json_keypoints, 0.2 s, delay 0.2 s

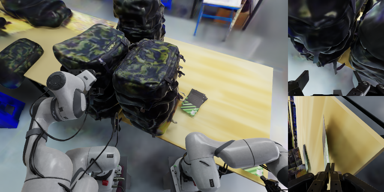R -42 -783 76, 81 20 -55, -54 -9 -83, 5. L 345 298 520, 44 -3 -90, 0 -100 3, 88. Camera -126 1 1250, 53 1 -85, 1 -100 -1
{"right": {"points": [-138.8, -807.6, 141.8, -34.9, -782.0, 86.1, -48.5, -784.2, 65.3]}, "left": {"points": [292.4, 301.4, 628.2, 345.0, 243.7, 522.2, 344.7, 351.9, 518.4]}}

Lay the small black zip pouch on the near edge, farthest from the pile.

{"right": {"points": [-141.0, -822.4, 112.7, -39.2, -799.1, 52.8, -50.4, -801.5, 36.2]}}
